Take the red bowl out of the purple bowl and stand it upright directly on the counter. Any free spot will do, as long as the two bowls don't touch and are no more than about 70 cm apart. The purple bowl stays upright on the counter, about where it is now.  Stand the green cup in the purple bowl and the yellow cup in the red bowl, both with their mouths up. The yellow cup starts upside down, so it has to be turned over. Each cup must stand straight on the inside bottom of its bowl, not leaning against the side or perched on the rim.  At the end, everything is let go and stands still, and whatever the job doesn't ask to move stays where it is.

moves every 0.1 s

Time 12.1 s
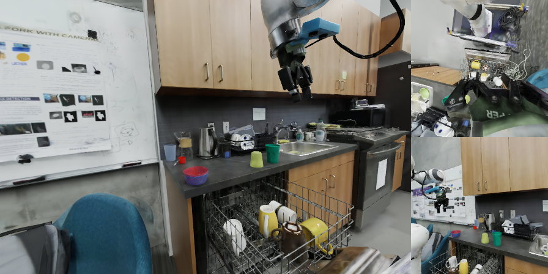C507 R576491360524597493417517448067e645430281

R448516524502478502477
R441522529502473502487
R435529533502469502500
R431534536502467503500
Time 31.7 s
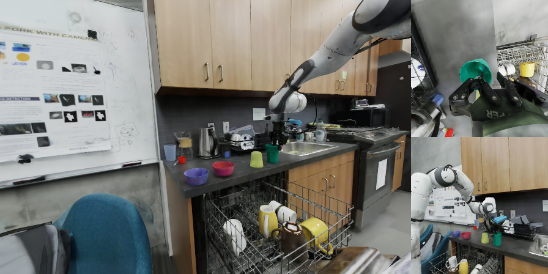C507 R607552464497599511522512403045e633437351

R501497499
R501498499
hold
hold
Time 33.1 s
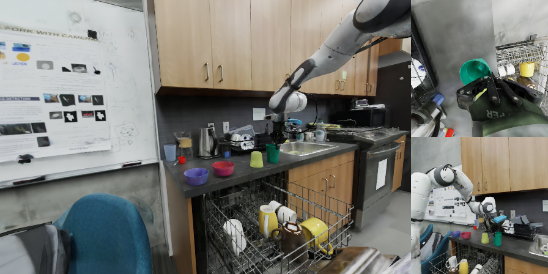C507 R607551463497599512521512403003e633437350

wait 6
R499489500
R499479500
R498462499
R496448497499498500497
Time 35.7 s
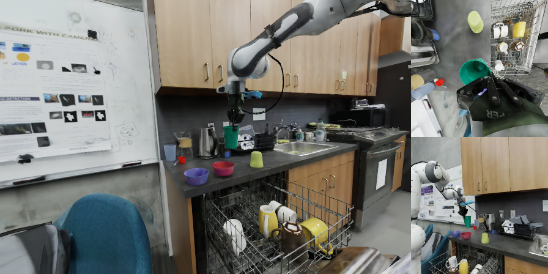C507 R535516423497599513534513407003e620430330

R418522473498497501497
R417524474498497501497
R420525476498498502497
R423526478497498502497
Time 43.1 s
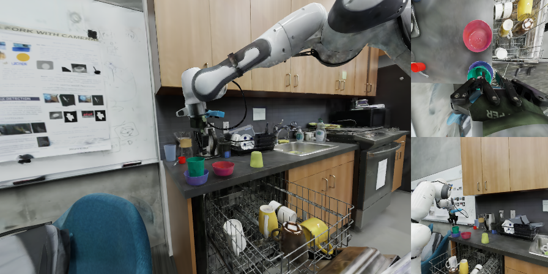C507 R498538410511598515537510408036e596449347

R571490550505500478500
R574500550504499478540
R574504549504499478540
R573508548504499478540
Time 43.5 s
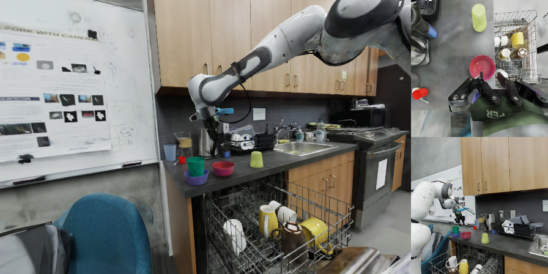C507 R520538426533592521537508407052e597449349

R572511548503499477540
R572514547503499477532
R572514546502500478523
R567514543502500479514
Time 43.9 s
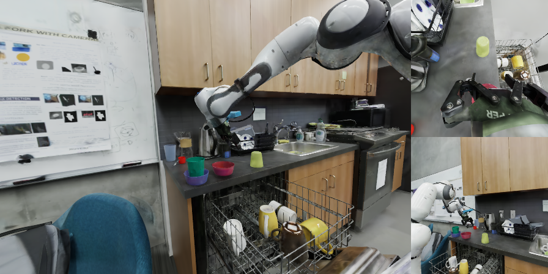C507 R542542442553580526538506407086e596452353

R563513540502500481505
R554512534501500483500
R547511529500500485500
R537509522499500488500
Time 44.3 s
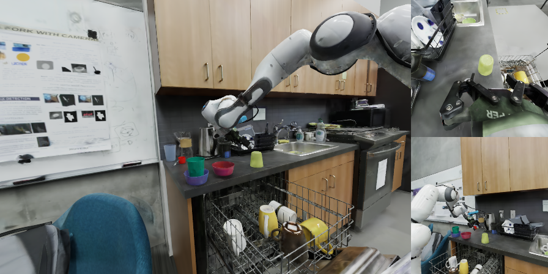C507 R558545452565570529537504407088e596456356

R529507518499500490500
R517505510498499493500
R508503505498499496500
R503501501497499497500
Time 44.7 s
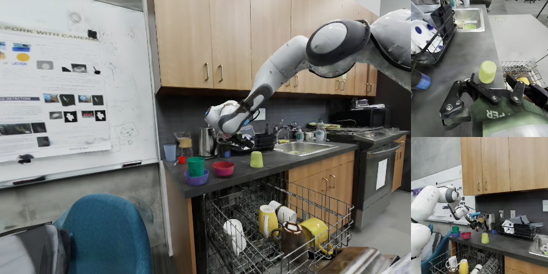C507 R565548457570565530538502407088e596458358

R501499500497500498500
R501499499497500499500
R501499499497500499500
R501499499497500499500
R509511503
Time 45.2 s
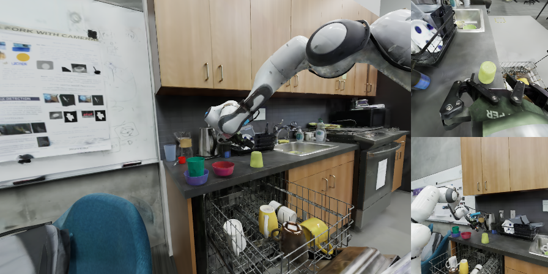C507 R565548457571564530538501408088e596458358

R517523506
R516523506
R519528508
R517528508
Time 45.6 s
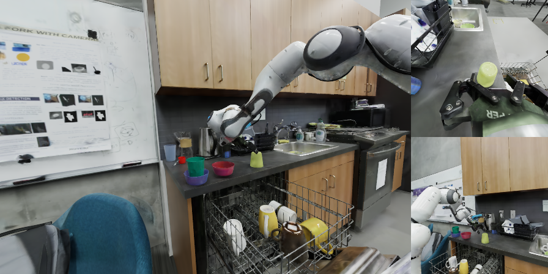C507 R569553458572563527536499407088e596460361

R516527508
R512521505
R510518504
R508516503502499502500
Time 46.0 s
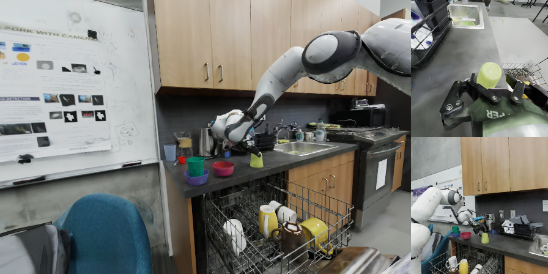C507 R574559460573563527537497407088e597462363

R508515503502499502500
R507515503502499502500
R507515503502499503500
R507514502502500503500
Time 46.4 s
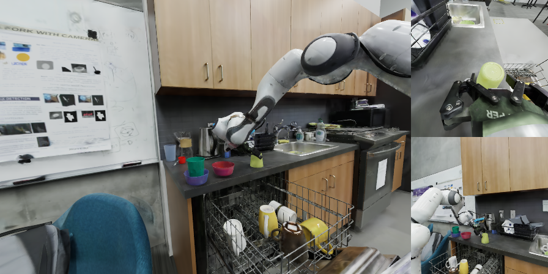C507 R576562461573563527538497407088e597462363

R507513502502500503500
R506512502503500503500
R504511502503499503500
R503509501503499503500
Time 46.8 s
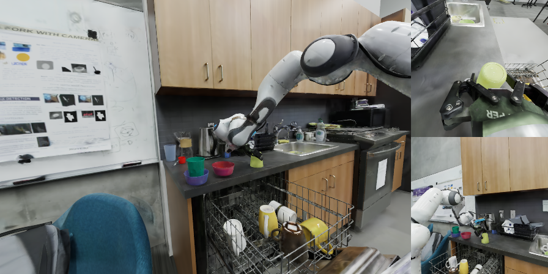C507 R578564461573563527537497407088e598463364

R502507500502499503500
R501505500502500503500
R501505500502500503500
R501504500502500503500
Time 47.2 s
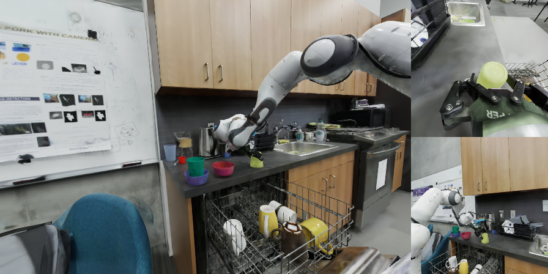C507 R578565462572564528538498407088e598463364

R501504499
R502501499
R501499498
R501496498
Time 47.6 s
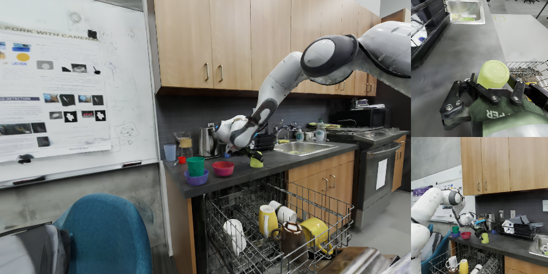C507 R578567462571565528538499407088e598463364

R500496498
R500496499
R500498499
hold
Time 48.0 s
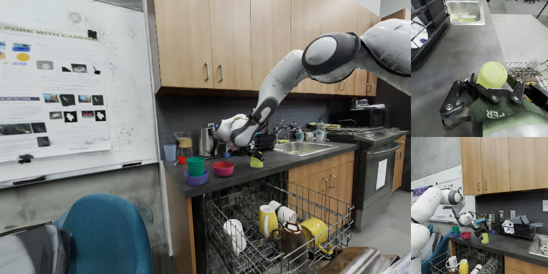C507 R578566461571565529538500407088e599462364

hold
hold
hold
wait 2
R499501501500500499460
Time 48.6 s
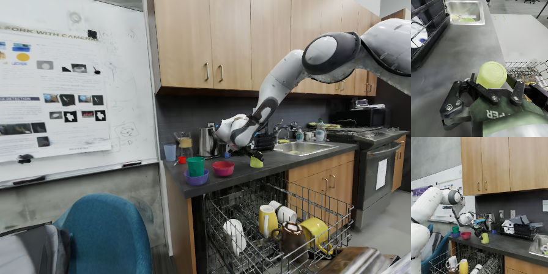C507 R578566461571565529538500407088e599461364

R499501501500500499460
R499501501500500499460
R499501501500500499460
R499501501500500500460
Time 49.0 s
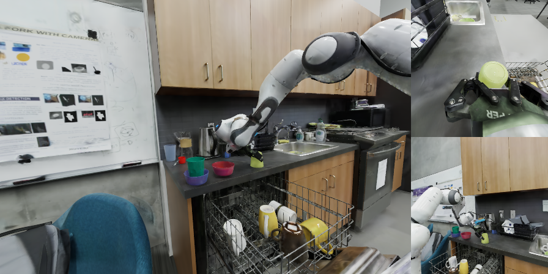C507 R578566461571565529538500407068e599461364

R499501501500500500460
R499501501500500500460
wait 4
R499493500497500507490
R498485500494500514490
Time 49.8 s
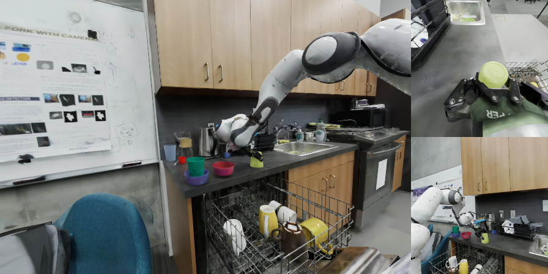C507 R578566462570566529538500408068e600461364

R497481499490500522490
R499479496488500526490
R502480492487500528490
R502483488487500528490
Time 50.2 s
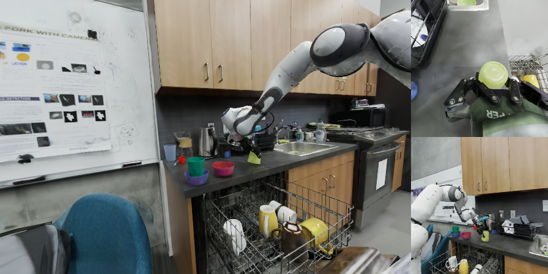C507 R576561464553582522537501407068e607456364

R500489485487499527490
R498492484487499527490
R497495484488499527490
R497495485488499527490
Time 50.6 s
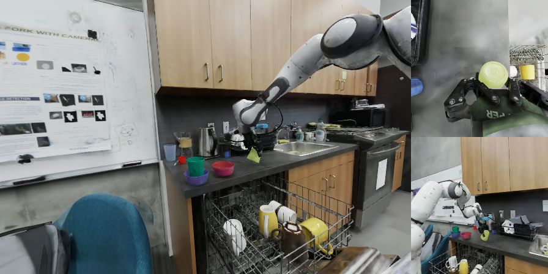C507 R576561463530595512537500407068e616451363

R497495486488499528490
R497495487489499528490
R496495488489499528490
R496495488490499527490
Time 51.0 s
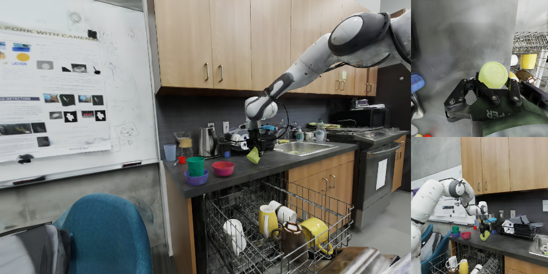C507 R575561462504600500537499407068e625449364

R495496489490498527490
R494497490490498527490
R492500492490499528490
R491503494491499528490
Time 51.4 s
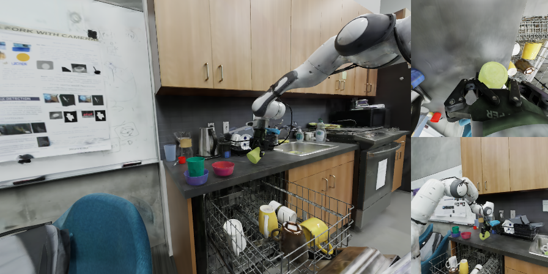C507 R574561460479597490537498407068e633450366

R491507495490499529490
R491508496490499529490
R491509497490499529490
R490507498491499527490
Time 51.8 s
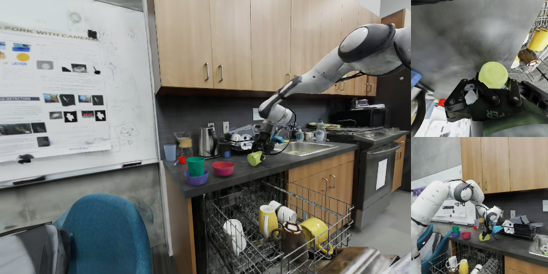C507 R574566459456588481537499407068e641455371

R490502499493499522490
R490498500493499521490
R489498499493499520490
R489499499493499521490
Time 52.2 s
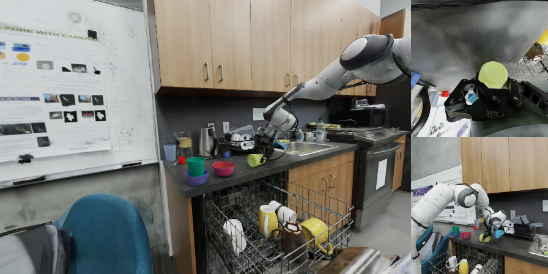C507 R573569459442578476537499407068e647461375

R491501499495499517490
R493502500497499513490
R494500500498498509490
R494499500499498506490
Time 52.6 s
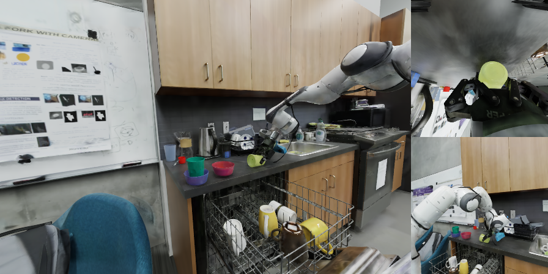C507 R572570459435571473537498407068e650465377

R494499500500499505490
R495499499500499504490
R496499499500499504490
R496499499500499504490
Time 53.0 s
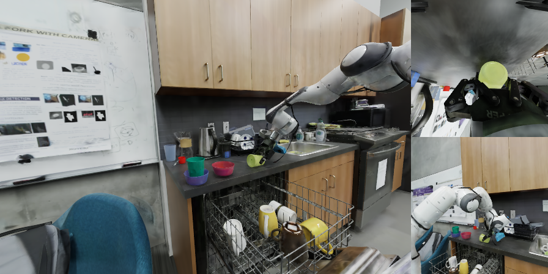C507 R572570459435571473537499407068e650466377

R496499499500499504490
R496499499500499504490
R497499499
R499499499
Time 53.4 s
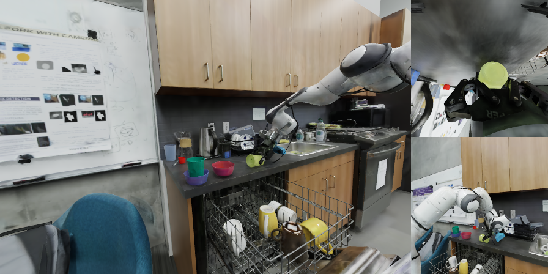C507 R571570459433569473538500407067e650466377

hold
hold
hold
hold
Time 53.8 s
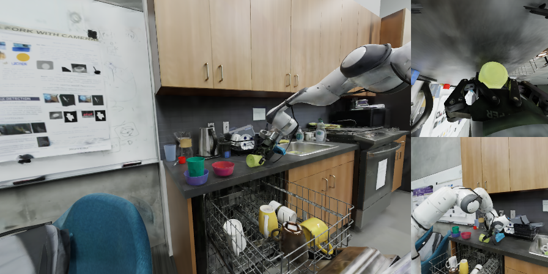C507 R571570459433569473538500407067e651467378

hold
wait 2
R500499499500500499521
R500499499500500499521
R500499499500500499521
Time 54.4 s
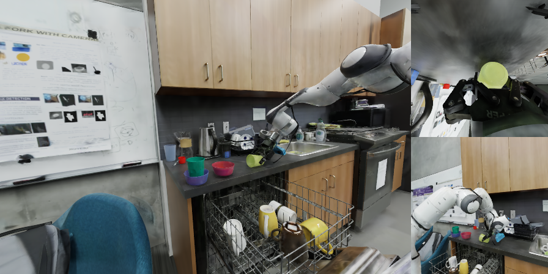C507 R571570459432568472538500408078e651467378

R501499500500500499515
R501498500500500499506
R501497501
R501497501
R501497501
R501497501
R501497500
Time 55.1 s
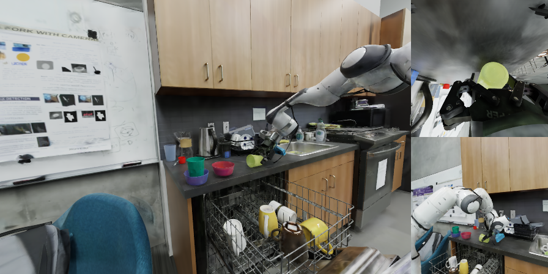C507 R571570459432568472538500408088e651467378

R501498500
hold
R501499499503500492500
R501500499506500485500
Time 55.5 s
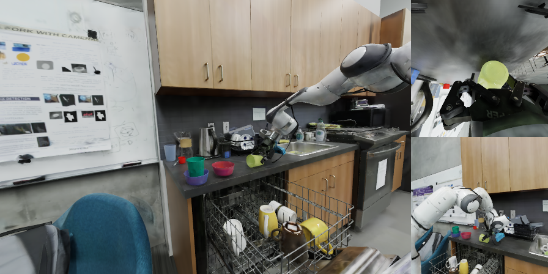C507 R571569459434569472538500408088e650466377

R501501499509500478500
R502502499511501474500
R503502498512501472500
R505502498513501472500
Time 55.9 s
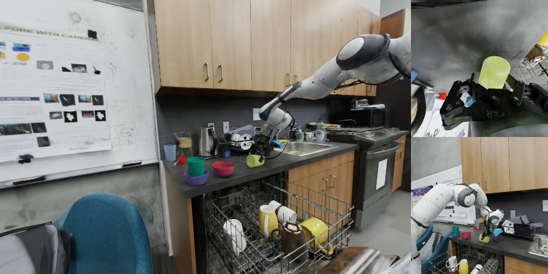C507 R569568459451585478539499408088e642459374

R508503498513501473500
R509503499513501473500
R509504499513502474500
R508504500513502475500
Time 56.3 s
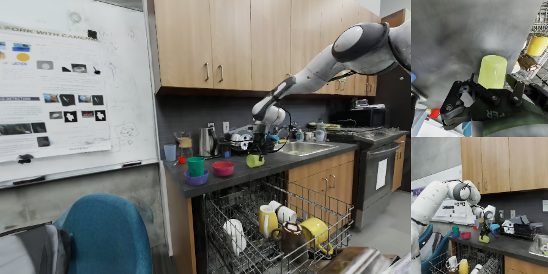C507 R570568459476596487539498408088e632453369

R506504500513501475500
R505504500513501475500
R504504500513500476500
R503505500513500476500
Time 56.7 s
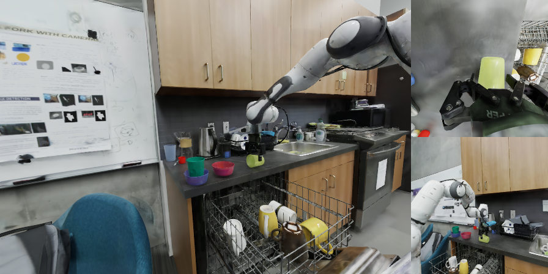C507 R571567459502600499538498408088e623451365

R503505499512500476500
R504505498511500476500
R504504498511500476500
R503503500511500476500
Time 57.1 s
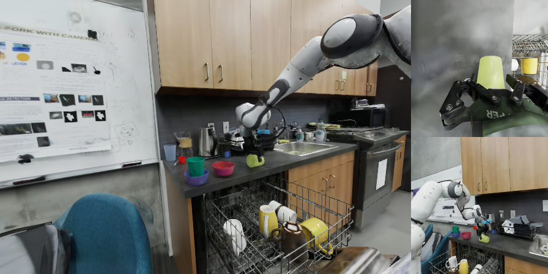C507 R572568458526596510538499407088e614451363

R501504502511500475500
R499506503510500475500
R497509505510499476500
R496512506510499476500
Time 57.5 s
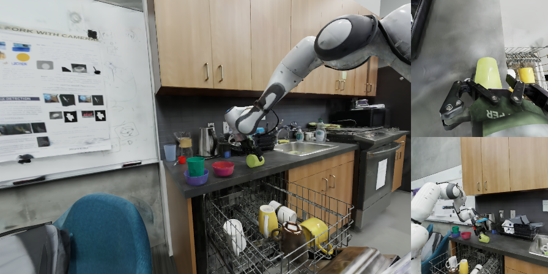C507 R574566457549585519537499407088e606453361

R496514507507499483500
R495514507505499490500
R496513508502499495500
R498510508
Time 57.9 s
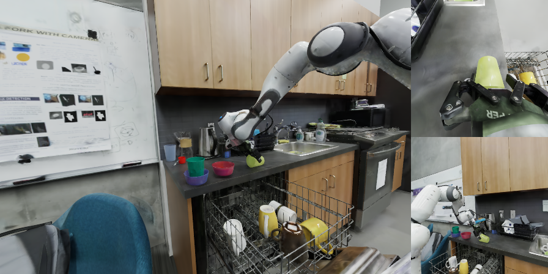C507 R573567457558578523537499407088e601456361

R498510506
R496510504
R496511502
R496509501
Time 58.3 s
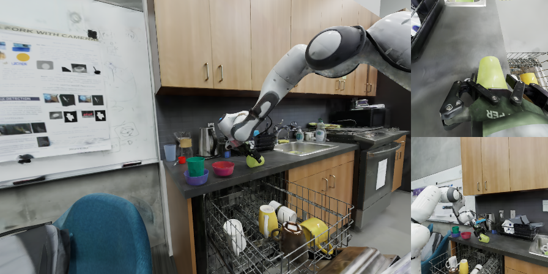C507 R573568459559577523538499407088e600458362

R497505500
R498501500
R499498500
R500497500
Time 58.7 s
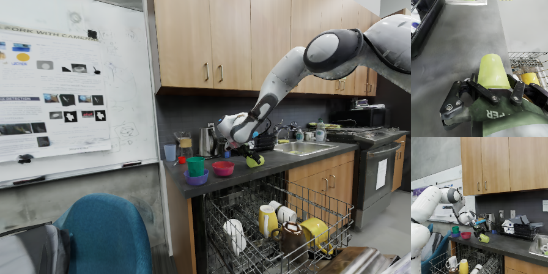C507 R572569459559577524538499408088e600459363

R501498499
R501499498
R501499498
R501499498
R501499498
R501499498
R501499498
R501499498500500501460
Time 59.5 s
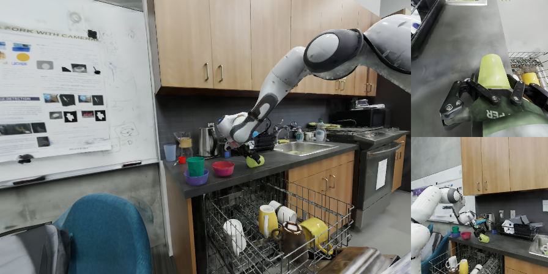C507 R572569459559577524538499408087e600459363

R501499498500500501460
R501499498500500501460
R501499498500500501460
R501500498500500501460
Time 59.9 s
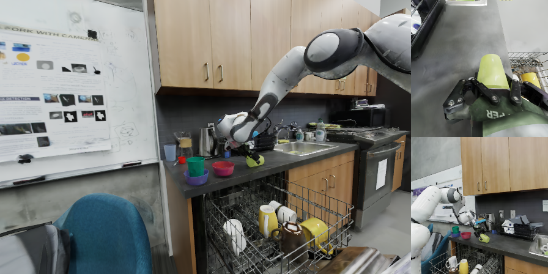C507 R572569459559577524538499408073e600459363

R501501498500500501460
R501501499500500501460
hold
hold
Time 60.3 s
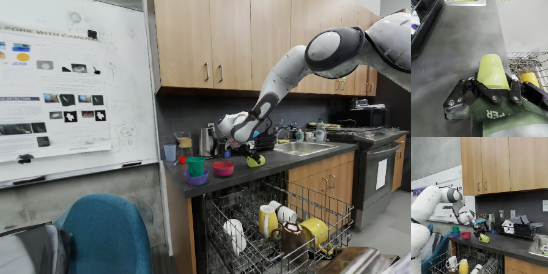C507 R573569459559577523538499407073e600459362

R498501502
R498501502
R497492501
R498482500
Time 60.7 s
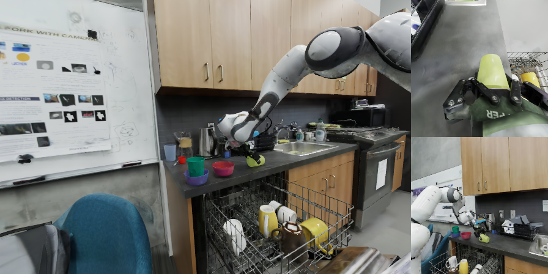C507 R573568459559577524538500407073e601458362

R496473499497500507490
R495468497494500512490
R492464493490500519490
R489461490488499524490
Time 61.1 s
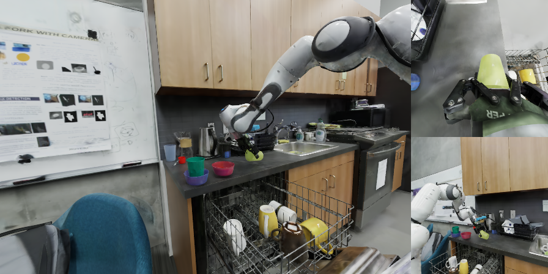C507 R570559459549585521537501407073e605453360

R482462486486499528490
R477463482486498529490
R470468479486498530490
R464474477486498530490
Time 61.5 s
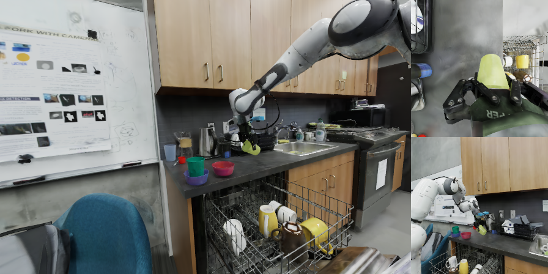C507 R564548456526596511536501407073e614446357

R460481475486498531490
R457486476486498531490
R456490476487497531490
R456492477487497531490
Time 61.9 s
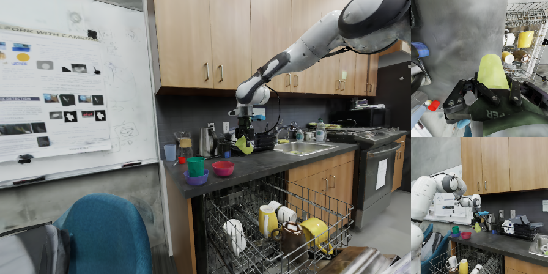C507 R552542449495600497536499407073e619442354

R455495477487498531490
R454496477488498531490
R454497478488498532490
R454498479488498532490
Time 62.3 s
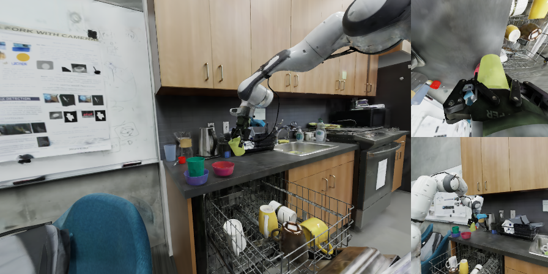C507 R539541441465593484536498407073e623442355

R457500483489498530490
R459502486490499528490
R460503489493499523490
R460503490495499519490
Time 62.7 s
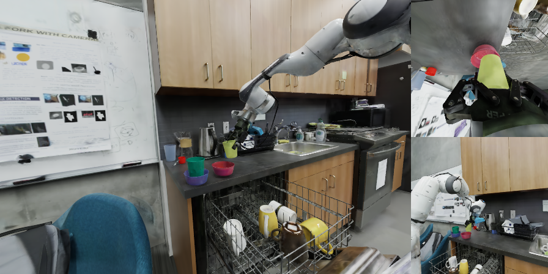C507 R527541433442577475537497407073e625443358

R462504491497499513490
R465505492499499509490
R474503497500499506490
R482501502500499505490
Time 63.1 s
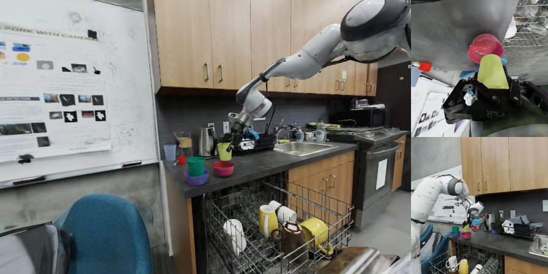C507 R520543429438574473537497407073e625445360

R488500505500499505490
R491499507500500505490
R491499507500500505490
R492499507500500504490
